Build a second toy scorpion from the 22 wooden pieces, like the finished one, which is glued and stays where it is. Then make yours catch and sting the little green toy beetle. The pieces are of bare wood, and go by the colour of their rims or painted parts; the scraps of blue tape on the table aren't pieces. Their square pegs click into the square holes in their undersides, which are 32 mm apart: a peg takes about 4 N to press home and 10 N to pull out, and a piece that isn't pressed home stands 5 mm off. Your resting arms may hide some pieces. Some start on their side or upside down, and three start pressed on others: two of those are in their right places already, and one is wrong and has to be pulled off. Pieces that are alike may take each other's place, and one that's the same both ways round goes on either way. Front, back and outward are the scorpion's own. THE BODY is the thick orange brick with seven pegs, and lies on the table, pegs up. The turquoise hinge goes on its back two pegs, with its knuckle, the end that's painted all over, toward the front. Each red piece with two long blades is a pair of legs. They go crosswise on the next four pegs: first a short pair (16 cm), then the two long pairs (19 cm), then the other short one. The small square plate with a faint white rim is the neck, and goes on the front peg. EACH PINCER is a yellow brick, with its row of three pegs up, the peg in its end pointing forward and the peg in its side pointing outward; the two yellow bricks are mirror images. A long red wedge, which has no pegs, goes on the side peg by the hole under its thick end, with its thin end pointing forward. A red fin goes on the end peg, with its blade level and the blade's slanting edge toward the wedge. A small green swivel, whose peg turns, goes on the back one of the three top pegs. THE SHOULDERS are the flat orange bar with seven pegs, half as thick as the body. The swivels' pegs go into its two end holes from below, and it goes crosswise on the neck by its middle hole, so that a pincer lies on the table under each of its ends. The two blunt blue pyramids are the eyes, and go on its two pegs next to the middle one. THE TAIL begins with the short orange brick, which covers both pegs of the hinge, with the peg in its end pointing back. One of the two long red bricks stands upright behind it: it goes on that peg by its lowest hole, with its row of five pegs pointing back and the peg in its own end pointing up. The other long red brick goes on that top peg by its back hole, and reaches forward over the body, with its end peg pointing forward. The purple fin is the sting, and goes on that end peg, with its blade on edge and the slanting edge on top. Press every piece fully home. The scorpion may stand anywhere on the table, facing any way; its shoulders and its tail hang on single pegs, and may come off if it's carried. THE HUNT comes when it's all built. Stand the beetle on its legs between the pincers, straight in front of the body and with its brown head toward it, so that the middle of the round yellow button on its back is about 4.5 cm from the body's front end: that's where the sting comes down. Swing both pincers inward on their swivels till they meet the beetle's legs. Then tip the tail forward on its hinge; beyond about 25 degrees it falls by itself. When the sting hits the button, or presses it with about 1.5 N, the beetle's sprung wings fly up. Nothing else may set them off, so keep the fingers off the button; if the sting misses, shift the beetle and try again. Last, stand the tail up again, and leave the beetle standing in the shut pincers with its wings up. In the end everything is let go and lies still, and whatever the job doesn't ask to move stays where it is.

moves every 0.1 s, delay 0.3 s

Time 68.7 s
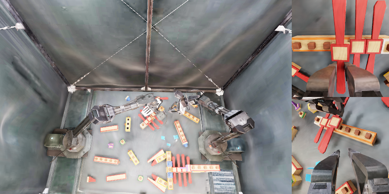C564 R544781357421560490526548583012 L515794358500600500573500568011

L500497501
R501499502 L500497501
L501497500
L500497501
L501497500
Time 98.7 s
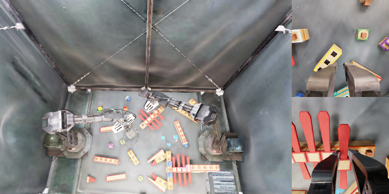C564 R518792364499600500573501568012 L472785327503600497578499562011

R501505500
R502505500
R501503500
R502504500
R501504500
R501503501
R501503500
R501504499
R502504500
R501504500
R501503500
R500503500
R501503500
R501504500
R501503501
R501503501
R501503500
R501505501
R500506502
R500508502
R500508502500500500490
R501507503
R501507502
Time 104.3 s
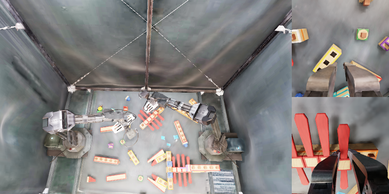C564 R518796364499600500573501568012 L472785327503600497578500562011

R498503496
R498503495499499499490
R498505495
R499506496
R500502498
R500502498
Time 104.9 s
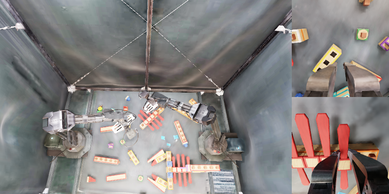C564 R518797363500600499573500568012 L472785327503600497578500562011

R499501498
R499501498
R499502497
R499502497
R499502497
R499502497
R499500498
R499501497
R499502498
R500502498500500499514
R500501498500499500512
R500501498500499500509
hold
R500499498
hold
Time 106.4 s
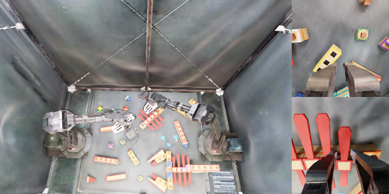C564 R518798363501600499573500568022 L472785327503600497578500562011

R500494499
R500490499
R500482499
R500475499
R504474495501500502493
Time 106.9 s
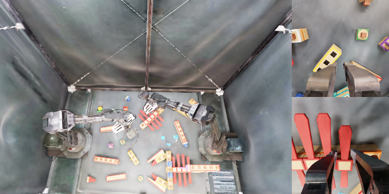C564 R518798363501600499573500568022 L472785327503600497578500562011

R508474491502500503493
R511482486502500503492
R512488486502500503495
R508495491
R505499496
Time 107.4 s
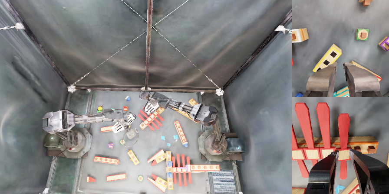C564 R521793360502600498573500568015 L472785327503600497578500562011

R502502498
R500500500
R500500500500501501500
R500502500499500500500
R501504500498500498500
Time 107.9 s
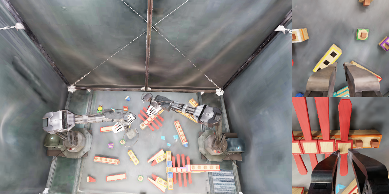C564 R524795357501600499573500568012 L472785327503600497578500562011

R501507500496500496500
R501508500496500496500
R502509500496500497500
R502509499499500499500
R502511499501500501500
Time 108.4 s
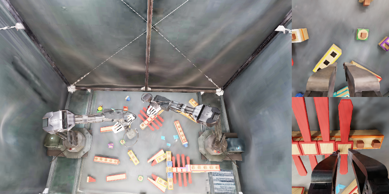C564 R524796357503600497573500568012 L472785327503600497578500562011

R502509499504500504500
R503510499507500506500
R503509499507500506500
R504509499506500505500
R504509499503500502500
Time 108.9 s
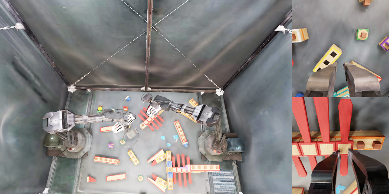C564 R523797357501600499573500568012 L472785327503600497578500562011

R503509499500500499500
R503510499 L498501503500502500500
R504510499 L497500505500504500500
R504509499 L493501510501506500500
R504509499 L491500515501508500500
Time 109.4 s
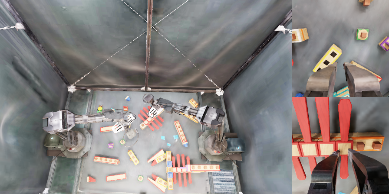C564 R523797357494600505573501568012 L472785327503600497579500562011

R503509499 L486500521501511500506
R503509498 L484499523501513500506
R503509498 L480499527502515500517
R503509499 L477499528502518500514
R504509499 L474500528501519500522
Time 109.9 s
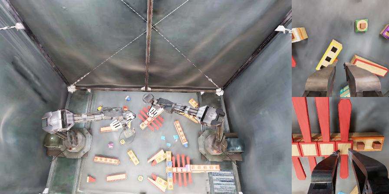C564 R523797357495600505573501568012 L469785332502600498588499547015

R504509499 L473500528501520500516
R504509499 L473500526502519501522
R504509499 L473501524502518501514
R504509499 L473501520501518501508
R504509499 L473502518500517501500
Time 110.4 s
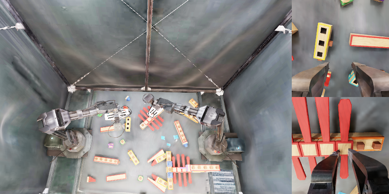C564 R523797357495600505573501568012 L461785342502600499598498519046

R504508499 L475502516500515501500
R503509499 L476504513500513501500
R503509499 L477506511500512502500
R504509499 L479507510500511502500
R504508499 L481512508500510502500
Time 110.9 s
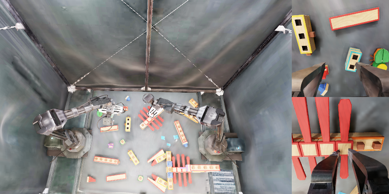C564 R523797357495600505573501568012 L451785350502600501599498489057

R504509499 L482516507500509501500
R503509499 L486513504500505501500
R504509499 L491513502
R504508499 L494515500
R503509498 L494516499
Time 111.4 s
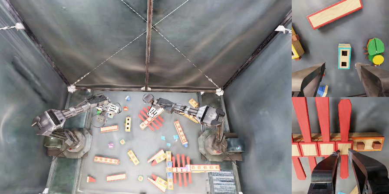C564 R523797357495600505573501568012 L444788354502600501596499472057

R504509499 L494513499
R503509499 L495512499
R503508499 L494512500
R503509498 L495513499
R504508499 L494512499
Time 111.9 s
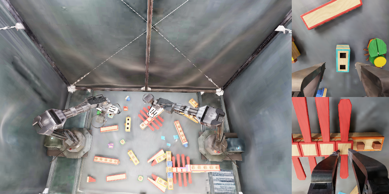C564 R523797357495600505573501568012 L444792355502600502596499471057

R504508499 L494511499
R504510499 L494511499
R504510499 L494509498
R504509499 L494506499
R504508499 L494505499
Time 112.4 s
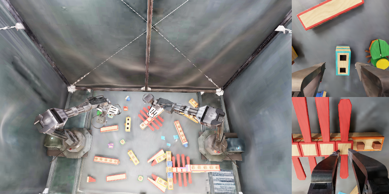C564 R523797357495600505573501568012 L444795355502600502596499471057

R504509499 L494505499
R504509499 L495505499
R504509499 L494505499
R504509499 L494505499
R504510499 L494505499
R504510498 L494505499
R504509499 L494504499
R504508499 L494505499
R504509499 L494505499
R504509499 L494504499
R503509498 L494505499
R504510498 L494505499
R504509499 L494505499
R504509499 L494505499
R504509499 L494505498
R504509499 L494505499
R504508499 L495505498
R504509499 L495504499
R504509499 L495504499
R504510498 L495504499
R503509498 L495504499
R504509499 L494504499
R503508499 L493508499498500502500
R504510499 L491513498498500503500
R504510499 L491518498498500503500
R504509499 L492521498498499502500
R504509499 L493520499
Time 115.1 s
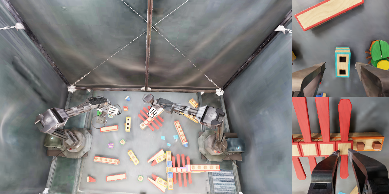C564 R523797357495600505573501568012 L443797355502600502595499470057

R503508499 L493519499
R503508498 L494515498
R504509499 L494512498
R503509499 L493509497499500502460
R504509499 L493507498499499502460
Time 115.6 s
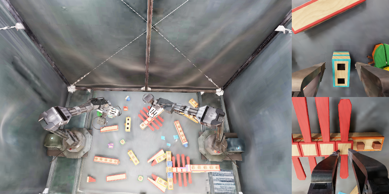C564 R523797357495600505573501568012 L443803355501600501595499470057

R504509499 L494505498498499502460
R504509499 L494504498498499502469
R504508499 L495504498499499502469
R504509499 L495505498499499502469
R503504499 L495500498
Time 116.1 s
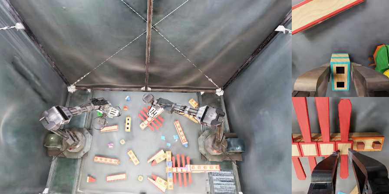C564 R523797357495600505573501568012 L443804355501600502595500470031

R502500499 L494495498
R500490501 L495484498
R498479502 L498474500
R493470500497497502500 L496466502501498503490
R489465498494495504500 L493462502503497506490
R487466494490492507513 L489468503506495511490
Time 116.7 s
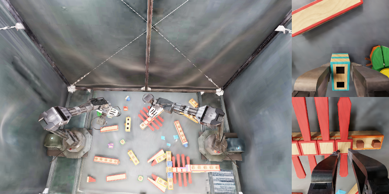C564 R524795357497600504574500568012 L441801354499600500595501470031

R486468494488490509513 L486475504509494515490
R486473492487489512519 L484483507512494516490
R486476492486489513512 L483487509514494516490
R486478492486488513517 L484489512516494515490
R485479492487488514511 L486490514518494514490
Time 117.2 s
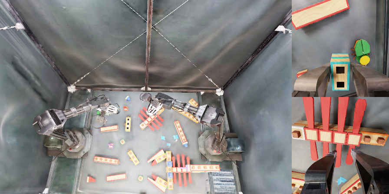C564 R519785352491599487562516577029 L437788356483598510596519479031

R485479493488488515516 L488492515519495513490
R485478493488489516511 L491492515520497512490
R485477494489489516507 L493491515520498510490
R485475496490489517500 L495491514521498509490
R485474496491489518500 L497490514522499508490
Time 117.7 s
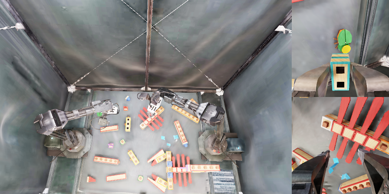C564 R513778348478592467543540581051 L432784361465589530592538495031

R486473498491489519500 L500490514522500507490
R487471499492490520500 L504487514522502504490
R488470500493490521500 L507487513522502503490
R488469501494491521500 L509485511522503501490
R488468502495491522500 L512485510522504500490
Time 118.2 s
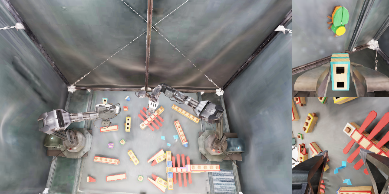C564 R507769345464579450515558580055 L433779368457571556589543513031

R489468502496492522500 L515484509522506499490
R491468503496493521500 L517484507522507498490
R493469505496493520500 L519483505522508496490
R494469505497494519500 L521482503521508495490
R494471506498495519500 L523483500520509494490
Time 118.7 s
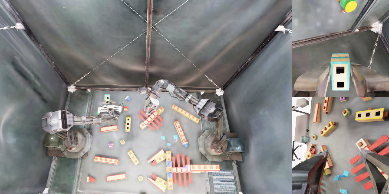C564 R503758344452562438485564575055 L439773372463551578592534522031

R496472505498496518500 L525483498519510493490
R497474506498496516500 L526483496518511492490
R497475506499496516500 L527483494518512491490
R498477506500497514500 L527483492517513491490
R499478506500498513500 L528483490516513490490
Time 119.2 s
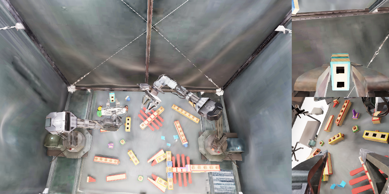C564 R500748345444546431463560571055 L450765373478529593597515518031

R500480505499498512500 L528484487515514490490
R500481505499498511500 L528485484514514489490
R500484505500499510500 L529486482513515489490
R500485505500499509500 L528486481512516488490
R501487504500500506500 L528487479511516488490
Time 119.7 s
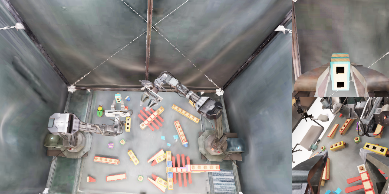C564 R499742346440536428450553568055 L463758368500509600600494501031

R501490504500500504500 L528487477510517488490
R501491503500500503500 L527488474509517488490
R501492503500500503500 L526489473508518488490
R502493503500500503500 L524490472507518488490
R501493503500501503500 L522492471507517489490
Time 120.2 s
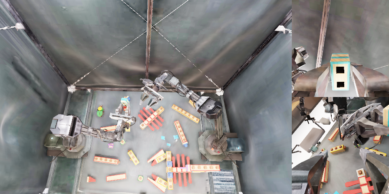C564 R499739347439532427446550568055 L476752359523493597594475476031

R501493503500500503500 L519494472506516490490
R501493504 L518495472505516490490
R502493502 L516497474503515491490
R501493503 L514498475503514492490
R502492503 L511500477502513493490
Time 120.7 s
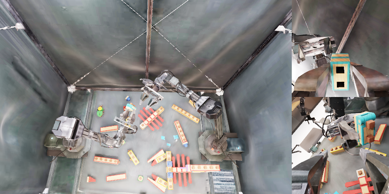C564 R499739347439532427446550567055 L486748347544479587579462451031

R502492503 L510502478502512493490
R498494500 L508505480502511494490
R496496497 L507508482501510495490
R490499491501501503500 L504513488501507497490
R486502485 L501517492501504498490
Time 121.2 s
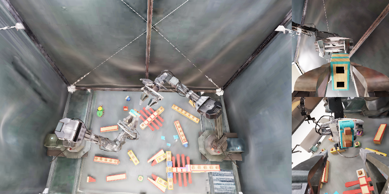C564 R499739347439532427446550567055 L492747337557472577562454437031

R485505480 L499517496
R487506480 L498515498
R492503487 L498508499
R495503492 L498506499
R496503493 L498504499
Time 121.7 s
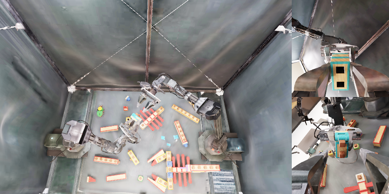C564 R495742343438532428446549568055 L494753333561470573556452433031

R497504495 L498504499
R498503495 L498502499
R497503494 L498500499
R497503495 L498500499
R497503495 L498499499
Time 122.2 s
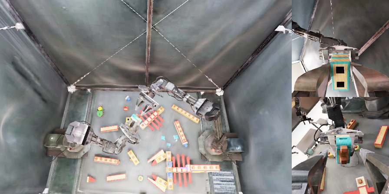C564 R492745340438532429446549569055 L494756333561470573556452433031

R497503496 L498499499
R498502496 L498499499
R499500497 L498499499
R499497497 L498499499
R500496498
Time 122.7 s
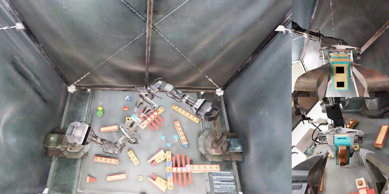C564 R491748338438532429446549569055 L494756333561470573556452433031

R500496498
R500496498
R500497499
R500496499
R500496499
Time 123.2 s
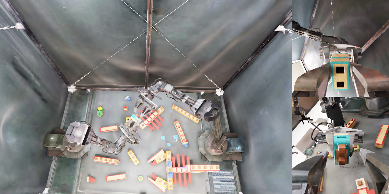C564 R491749338438532429446549569055 L494756332561469572556452432031

R500496498
R500495498
R500496498
R499496498
R500496498
R500497498
R500497499
R500496499
R500497499
R500497499
R500497499
R500496499
R500497499
R500497499
R500497499
R500498499
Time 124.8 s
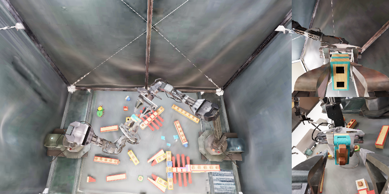C564 R491748338438531428446549568055 L494756332562469572555452432031

R500497500
R498499496499500501500
R496501492
R493503488
R491504485498500501500
R491503486
R492503489
R493502492
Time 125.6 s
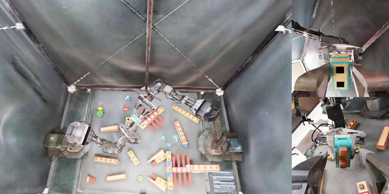C564 R489749335437530428446549568055 L494756332562469572555452432031

R495501494
R497501496500499500460
R499499499500500501460
R500498499500500501460
R500498500500500501471
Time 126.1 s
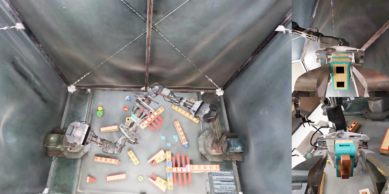C564 R486751331437529428445550568049 L494756332562469572555452432031

R500497500500500501471
R500497500500500501471
L500500499500500500525
R500497501 L500499499500500500525
R500497500 L500501500500500500521
R500498499
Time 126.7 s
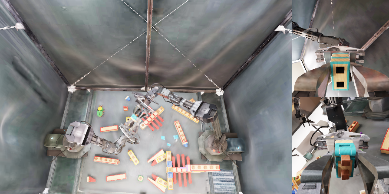C564 R486751331437529428445550567030 L494756332561469572555452432032

R500498500
R500498500
R500497500
R500497499 L498502497
R500497500 L496503495
L492506491
R500497500 L489507488
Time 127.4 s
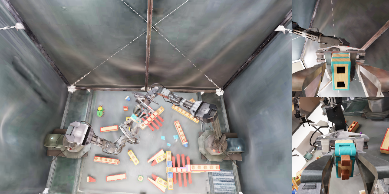C564 R486751331437529428446550568030 L494756332561468572555452432054

R500497500 L488509486
R500497500 L488509487
R501497500 L490509489
R500497500 L491508492
R502500499501499500490 L494506495
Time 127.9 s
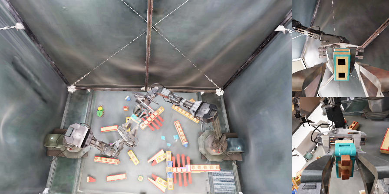C564 R486751331437529428446550568030 L490757328561468572555451432054

R503502499503498499490 L497504498
R506507500506498498490 L498504500
R508510500507497496490 L499504501
R512514501510497495490 L499504500
R514517502512497494490 L499504500
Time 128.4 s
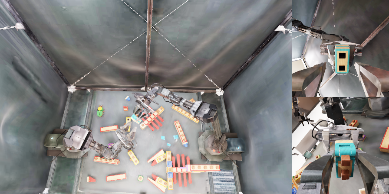C564 R486753331438532428446549568030 L488759325561468572555451432054

R519518504515495492490 L499504500
R521518505518495492490 L499504500
R524517509520494492490 L500503501
R525518510520494491490 L500502501
R527517514520493491490
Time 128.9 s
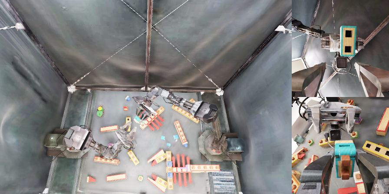C564 R493765333448552432448543573030 L487759325561468572555451432054

R527516516520493491490
R528513519521493491490
R528512521521493491490
R528508522520493492490
R528507524520493492490
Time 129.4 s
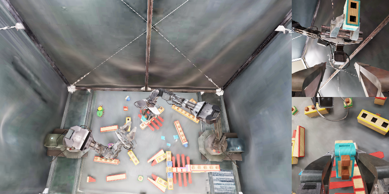C564 R503775338463575445446531578030 L487759325561468572555452432054

R527504524520493492490
R526502525519493492490
R524500523517493493490
R522498524517494493490
R520497523516495494490
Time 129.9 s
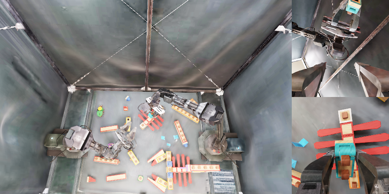C564 R515782347480592466442517579030 L487759325561468572555452432054

R519497521515495494490
R517497520513495495490
R515497519512495495490
R513501517511496496490
R511504515510496497490
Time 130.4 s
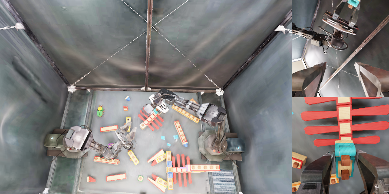C564 R524784357494599485436507577030 L487759325561468572555452432054

R507501509507497498490
R504502506504499500490
R501504503
R501506502
R501504502
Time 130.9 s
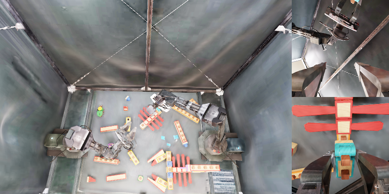C564 R529788362501600497433503574030 L487759325561468572555452432054

R501504502
R501505501
R502508501
R502506502
R502507501
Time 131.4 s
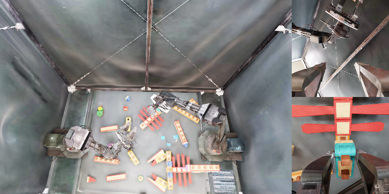C564 R529790363499600498433501574030 L487759325561468572555452432054

R502507501
R501506501
R501503502
R502502501
R502502501
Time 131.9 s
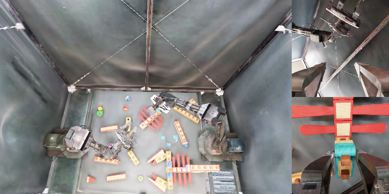C564 R529792363499600499433500574030 L487759325561468572555452432054

R502501501
R502501501
R502502501
hold
R502502501
R502501501
hold
R502501501
R502501501
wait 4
R500502501
R500504501
R500505502
R501505502
R501504502
R501504502500500499490
